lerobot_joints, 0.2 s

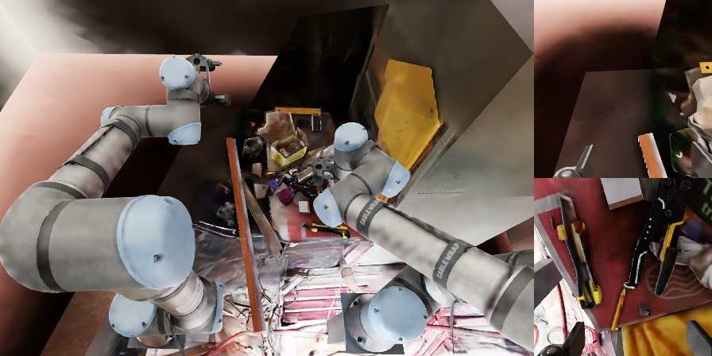R joints -52 -78 -132 -68 84 -39, 348 -247 110, -4 -17 -98, 97 -22 0, 88. L joints -86 -94 -111 -34 85 5, 618 194 251, 53 -5 -85, -5 -100 3, 87. Camera -84 -8 960, 51 1 -86, 2 -100 0
{"right_j1.pos": -52.4, "right_j2.pos": -77.8, "right_j3.pos": -131.9, "right_j4.pos": -68.2, "right_j5.pos": 83.6, "right_j6.pos": -39.4, "right_grip.pos": 100, "left_j1.pos": -86.0, "left_j2.pos": -93.6, "left_j3.pos": -111.1, "left_j4.pos": -33.8, "left_j5.pos": 85.0, "left_j6.pos": 4.7, "left_grip.pos": 99}

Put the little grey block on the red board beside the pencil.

{"right_j1.pos": -52.1, "right_j2.pos": -77.5, "right_j3.pos": -131.8, "right_j4.pos": -68.4, "right_j5.pos": 83.6, "right_j6.pos": -39.0, "right_grip.pos": 100, "left_j1.pos": -86.0, "left_j2.pos": -93.6, "left_j3.pos": -111.1, "left_j4.pos": -33.8, "left_j5.pos": 85.0, "left_j6.pos": 4.7, "left_grip.pos": 99}
